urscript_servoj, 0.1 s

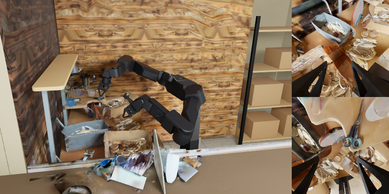R joints -113 39 105 -95 -113 -85 69, 614 -275 229, 23 -16 -96, -52 -85 1, 96. L joints 67 -45 -55 117 77 13 -69, 553 102 196, 44 -55 -71, -79 -62 -1, 63. Torso joints 160. Base. Camera 1028 1533 864, -37 -87 -34, -92 39 0
servoj([-1.9765, 0.6803, 1.8272, -1.6590, -1.9640, -1.4822, 1.2027]) # right
rq_move(10) # right
servoj([1.1724, -0.7826, -0.9669, 2.0434, 1.3490, 0.2222, -1.1991]) # left
rq_move(95) # left
set_torso([0.160])
set_base([0.000, 0.000, 0.0000])

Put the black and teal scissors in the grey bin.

servoj([-1.9863, 0.7303, 1.8448, -1.6637, -1.9739, -1.4499, 1.1828]) # right
rq_move(7) # right
rq_move(92) # left
